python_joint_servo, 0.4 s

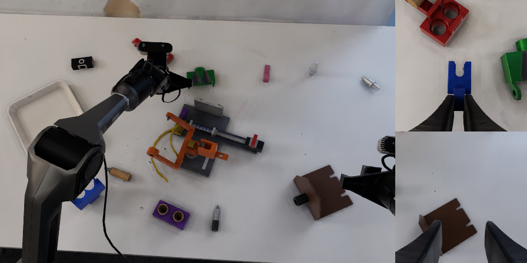R joints -10 48 -46 -1 55 0, 225 -316 249, 61 -8 -79, -11 -99 2, 38. L joints -25 129 -97 17 34 -34, 523 123 57, 50 -1 -87, -2 -100 0, 9. Camera -1 -14 873, 43 4 -90, 6 -100 -2
right.servo_j([-0.177, 0.844, -0.795, -0.015, 0.955, 0.007])
right.gripper.move(0.038)
left.servo_j([-0.437, 2.251, -1.699, 0.292, 0.601, -0.592])
left.gripper.move(0.009)

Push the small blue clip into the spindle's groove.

left.servo_j([-0.465, 2.199, -1.665, 0.301, 0.601, -0.612])
left.gripper.move(0.000)
